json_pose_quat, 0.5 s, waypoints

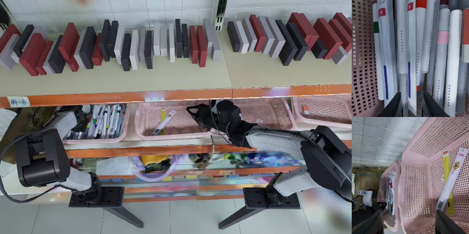R 302 -34 168, 59 73 -34, -1 -41 -91, 46. L 290 502 77, 29 54 -79, 2 -83 -56, 19. Camera -178 20 867, 55 1 -84, 1 -100 -1
{"right": {"position": [0.302, -0.034, 0.168], "rotation": [0.513, -0.800, 0.174, -0.259], "gripper": 0.046}, "left": {"position": [0.290, 0.502, 0.077], "rotation": [0.289, -0.946, 0.035, -0.141], "gripper": 0.019}}

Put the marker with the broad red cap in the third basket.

{"right": {"position": [0.302, -0.033, 0.169], "rotation": [0.509, -0.802, 0.176, -0.261]}, "left": {"position": [0.284, 0.507, 0.069], "rotation": [0.297, -0.946, 0.037, -0.122], "gripper": 0.020}}
